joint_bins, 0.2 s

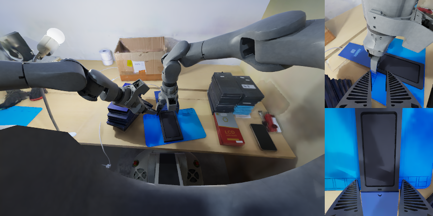R joints 1 -9 -116 -61 -23 39 50, 284 1 21, 10 2 -99, -16 99 0, 113. L joints 6 74 105 -130 -70 34 5, 234 80 109, 40 -49 -78, -83 -55 -8, 40. Base. Head 0 47. Camera -234 26 624, 68 0 -73, 1 -100 0

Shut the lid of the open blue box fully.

128 128 128 128 128 128 128 243 132 129 127 128 115 122 138 86 128 128 128 128 128
